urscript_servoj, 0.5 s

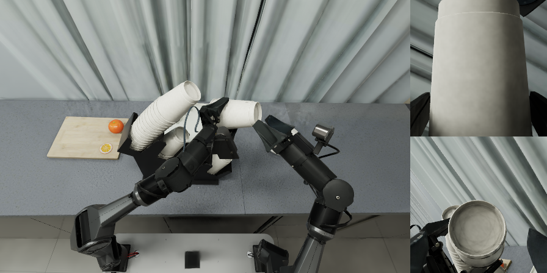R joints -25 60 -83 87 61 -25, 244 -185 467, 75 64 15, 60 -56 -57, 85. L joints -67 96 -114 60 33 10, 291 -101 438, 80 -59 5, -23 -39 -89, 83. Camera -82 -27 883, 56 -2 -83, 1 -100 3
servoj([-0.4282, 1.0548, -1.4424, 1.5246, 1.0682, -0.4408]) # right
rq_move(51) # right
servoj([-1.1768, 1.6766, -1.9871, 1.0481, 0.5780, 0.1753]) # left
rq_move(57) # left

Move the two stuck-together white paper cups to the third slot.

servoj([-0.2639, 1.0787, -1.4674, 1.4376, 0.9201, -0.4234]) # right
rq_move(62) # right
servoj([-1.1804, 1.6775, -1.9867, 1.0547, 0.5823, 0.1714]) # left
rq_move(81) # left
